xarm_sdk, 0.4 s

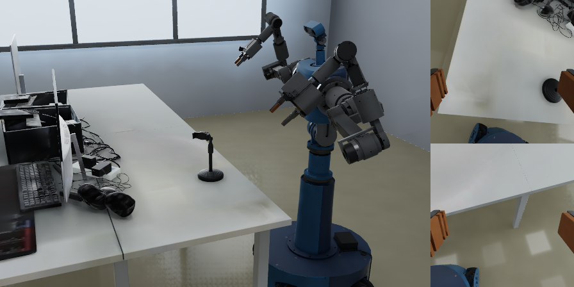R 326 -490 380, 71 1 -70, -1 -100 -3, 68. L 330 488 374, 70 -2 -71, 35 -86 37, 68. Base. Head 0 32. Camera 699 1949 818, -10 -93 -34, -99 10 0
right.set_servo_cartesian([326.0, -489.9, 379.8, -177.5, -45.1, -2.5])
right.set_gripper_position(850)
left.set_servo_cartesian([330.0, 487.5, 373.8, 152.8, -36.7, 39.0])
left.set_gripper_position(849)
base.move(0.0, 0.0, 0.0)
head.move(0.0, 32.0)

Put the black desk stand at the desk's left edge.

right.set_servo_cartesian([326.0, -489.8, 379.8, -177.5, -45.1, -2.6])
left.set_gripper_position(841)
base.move(20.4, 3.0, -1.3)
